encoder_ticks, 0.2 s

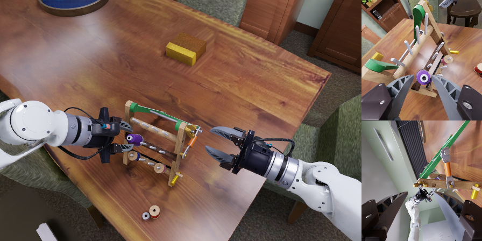R joints -21 -39 -13 -86 163 43 24, 449 35 224, 16 99 1, -28 6 -96, 57. L joints 22 10 -8 -120 -38 16 -36, 415 267 177, 51 -45 -73, -85 -37 -36, 37. Camera 84 6 804, 56 18 -81, 30 -95 0
1809,1601,1901,1064,3899,2541,2326,57,2296,2164,1957,684,1617,2226,1643,37

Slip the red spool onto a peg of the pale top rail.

1809,1601,1901,1064,3899,2541,2326,58,2280,2221,1936,667,1607,2212,1594,37
